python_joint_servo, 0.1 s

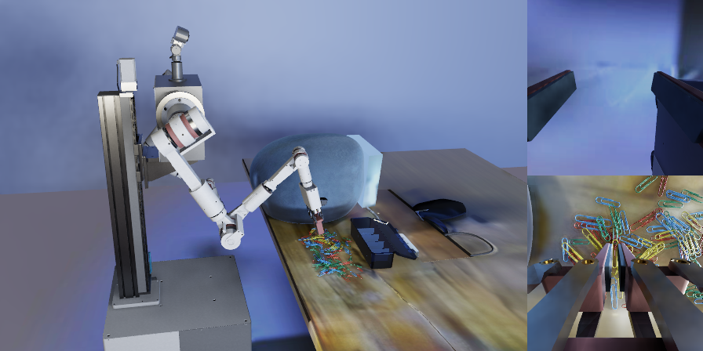R joints 121 -93 -83 -105 -3 119 -14, 533 -302 33, 28 4 -96, 12 -99 -1, 6. L joints -51 -81 103 -105 8 48 -20, 284 432 -336, 30 0 -95, 1 -100 0, 78. Torso joints 476. Base. Camera 25 -1959 873, 17 92 -34, 98 -18 0
right.servo_j([2.116, -1.622, -1.444, -1.825, -0.049, 2.083, -0.247])
right.gripper.move(0.006)
left.servo_j([-0.886, -1.411, 1.789, -1.825, 0.134, 0.832, -0.348])
left.gripper.move(0.078)
torso.move(0.476)
base.move(0.000, 0.000, 0.000)

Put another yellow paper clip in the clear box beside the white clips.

right.servo_j([2.119, -1.624, -1.446, -1.813, -0.054, 2.074, -0.240])
